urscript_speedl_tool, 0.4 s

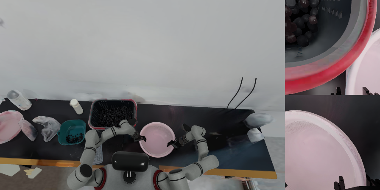R 259 1349 382, -42 90 -7, 82 35 -45, 49. L 24 1348 433, 35 94 0, 94 -35 6, 49. Camera 1434, 2 84 54, 100 -2 0

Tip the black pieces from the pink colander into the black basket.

speedl(in_tool([-0.005, -0.004, -0.044, 0.00, 0.00, 0.00]), a=5) # right
rq_move(51) # right
speedl(in_tool([-0.001, 0.004, -0.045, 0.00, 0.00, 0.00]), a=5) # left
rq_move(52) # left
